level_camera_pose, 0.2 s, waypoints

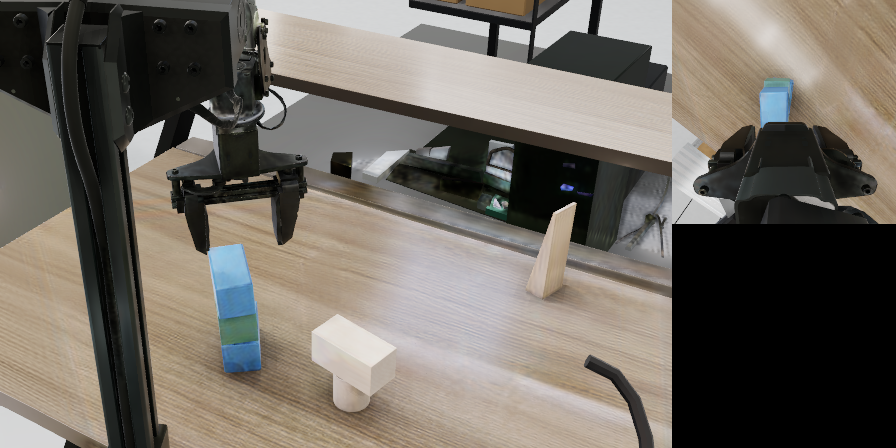R -72 376 609, 0 100 1, 98 0 22, 51. Camera 502, 0 52 85, 100 0 0
R482594402500600501598500522051

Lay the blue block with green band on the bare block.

R479597403500600501598500520052
